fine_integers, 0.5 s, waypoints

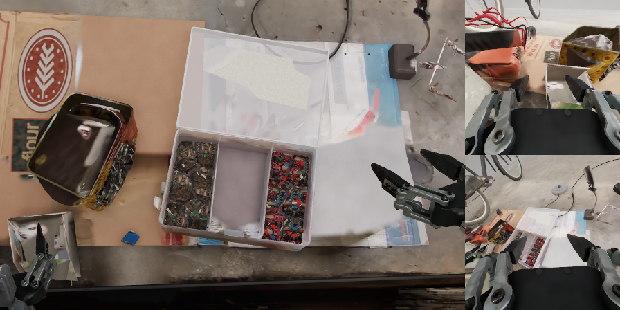R 503 -262 225, 70 41 -59, 32 -91 -26, 83. L 442 264 47, 90 18 -39, 20 -98 2, 73. Camera 292 2 849, 33 -8 -94, -1 -100 8
50349,-26174,22536,-24892,-2565,-11603,8327,44217,26416,4663,-25283,-2722,-16735,7321

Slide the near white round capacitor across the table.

50348,-26170,22537,-24898,-2572,-11599,8210,43735,26299,5822,-25292,-2703,-16718,7476
